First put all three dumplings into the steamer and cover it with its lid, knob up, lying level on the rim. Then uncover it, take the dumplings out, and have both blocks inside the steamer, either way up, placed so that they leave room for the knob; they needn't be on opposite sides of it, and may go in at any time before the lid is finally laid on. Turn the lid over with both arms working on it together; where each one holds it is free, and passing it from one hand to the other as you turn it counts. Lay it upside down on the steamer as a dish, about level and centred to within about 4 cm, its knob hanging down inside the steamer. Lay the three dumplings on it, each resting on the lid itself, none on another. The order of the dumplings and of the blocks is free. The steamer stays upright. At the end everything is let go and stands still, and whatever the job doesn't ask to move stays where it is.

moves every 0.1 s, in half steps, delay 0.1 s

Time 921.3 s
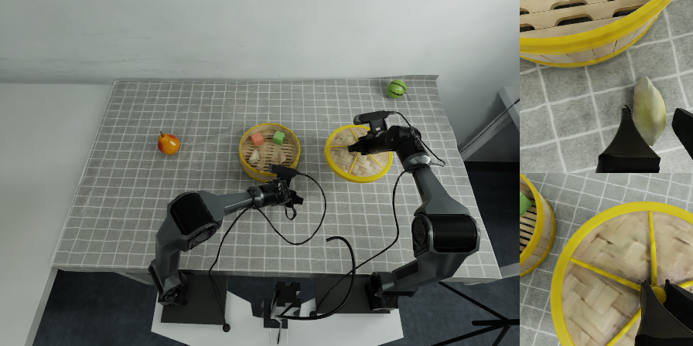C562 R581696380489587547597500523015 L519729350510594533596500472042

L496518501
L494514499
L496510501
L497504503
hold
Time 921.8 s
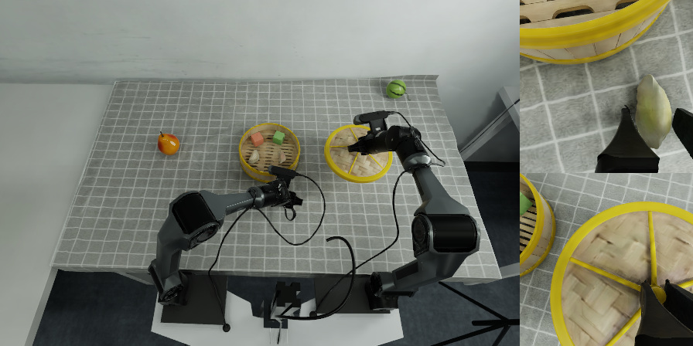C562 R581696380489587547597500523015 L518731350509594532596500473042

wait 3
L498466494
L495432491
L495402507500496500512
L498384522500494500512
L500408548500490500506
L499438565500488500500
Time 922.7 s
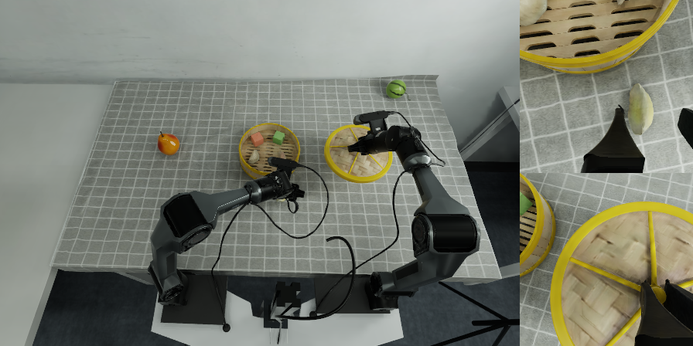C562 R581696380489587547597500523015 L519718353509594534597500476053

L498462568498490501500
L501482571497490503500
L501488571497490503500
L501490566497492503500
L501492543
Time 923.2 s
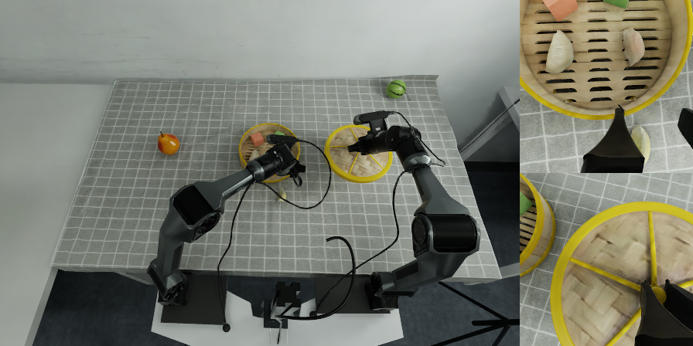C562 R581696380489587547597500523015 L519711369506593535599500485053

L502492534497496503500
L503492529
L503492529497496500500
L502492524
L501492520
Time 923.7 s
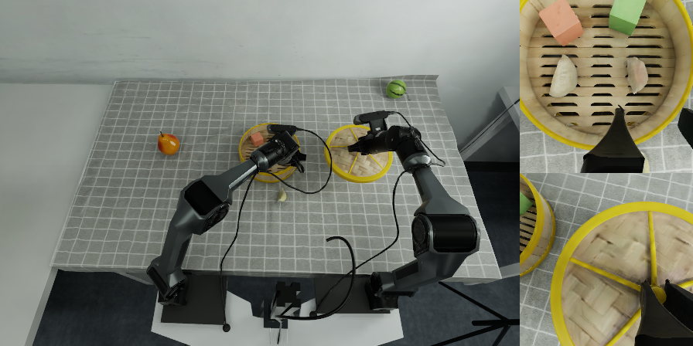C562 R581696380489587547597500523015 L519711378504593535599500489053

L500492516497498500500
L502492512
L502492512
L502492512497498500500
L501494507
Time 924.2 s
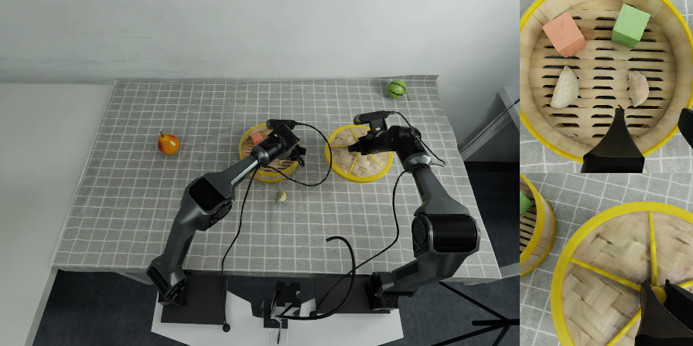C562 R581696380489587547597500523015 L519711382503593535600500491053

L500494503
L500494497
L502494496
L502494496
L502494496
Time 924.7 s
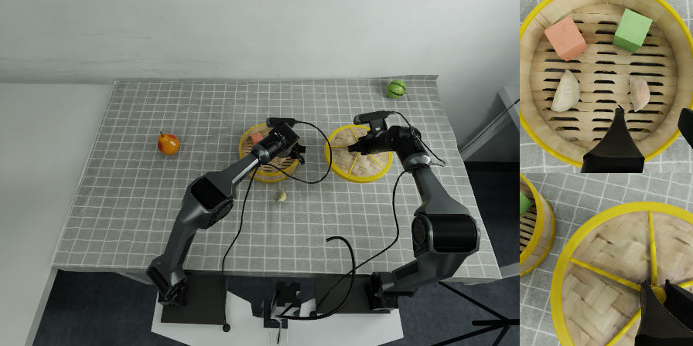C562 R581696380489587547597500523015 L519711383503594535600500492053

L502494496
L500496497
hold
hold
hold
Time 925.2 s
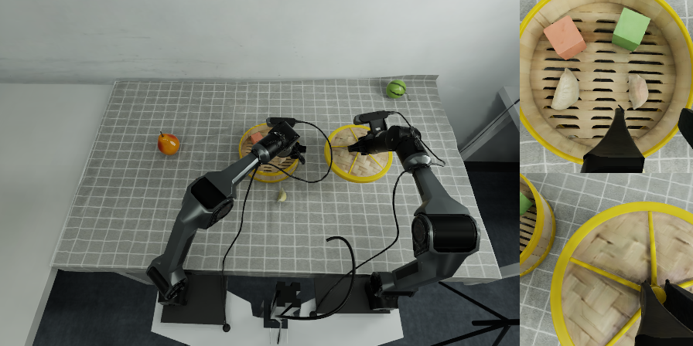C562 R581696380489587547597500523015 L519710383503594534600500492053

L500526510
L501554520
L503574529
L504582530
L504566525
L503548520
L504526512503502500495
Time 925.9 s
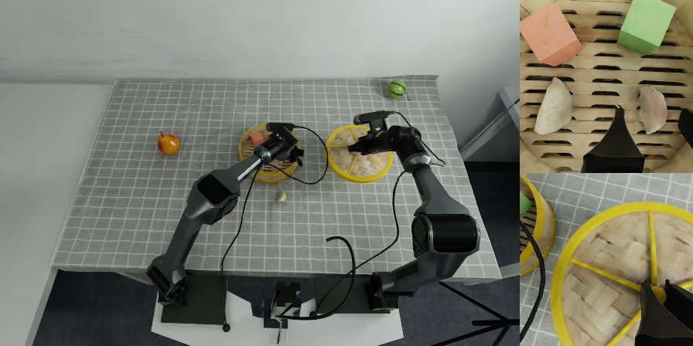C562 R581696380489587547597500523015 L519723387502594533600500492053

L503512507503502500495
L504506505503500500492
L504502505504500499492
L504502505504500499492
L504500505504502499492
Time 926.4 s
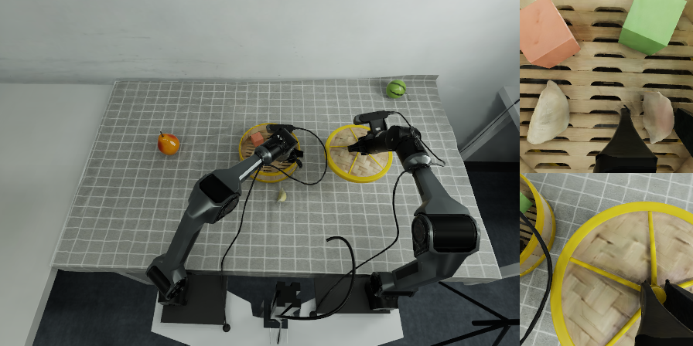C562 R581696380489587547597500523015 L519725388502594533600500492043

L501502502502502499492
L502502499500500500492
L502500499500500500492
L500500500500500500492
L500500500500500500492
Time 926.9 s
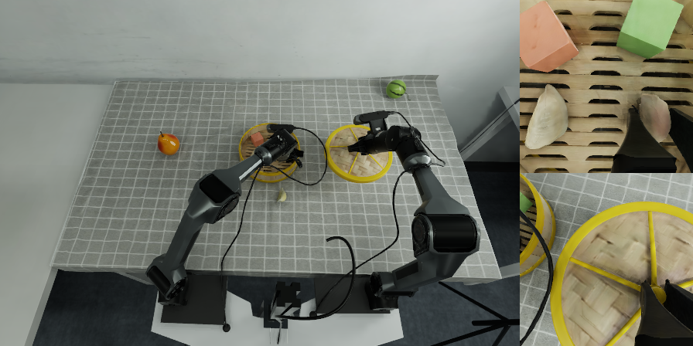C562 R581696380489587547597500523015 L519725388503594534600500491028

L502500499500500500492
L502500499500500500492
L500500500500500500492
L500500500500500500492
L502500499500500500495
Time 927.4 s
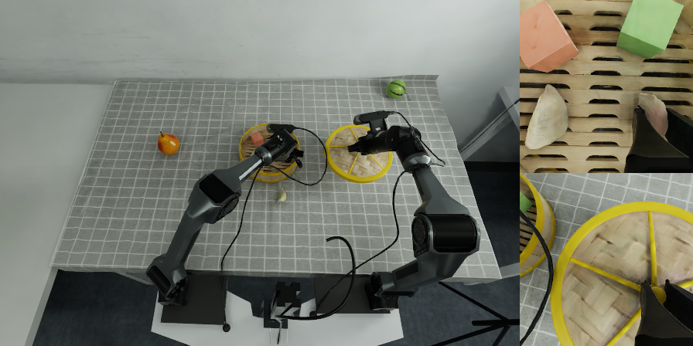C562 R581696380489587547597500523015 L519725388503594534600500491020

L500500500500500500495
L499470493500500500506
L499440486
L497412480
L497392477
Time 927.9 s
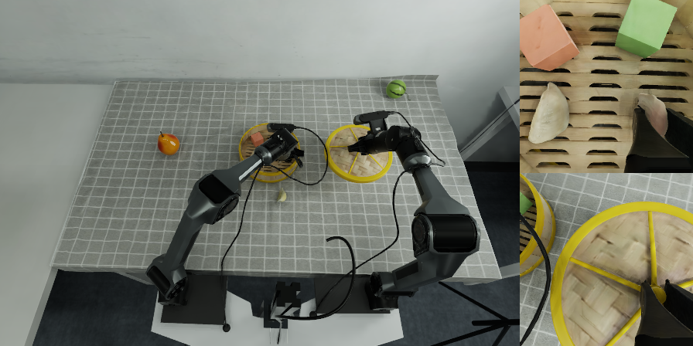C562 R581696380489587547597500523015 L519722387503594534600500491019

L497420484
L497456487
L499482493
L499492493
L501492494
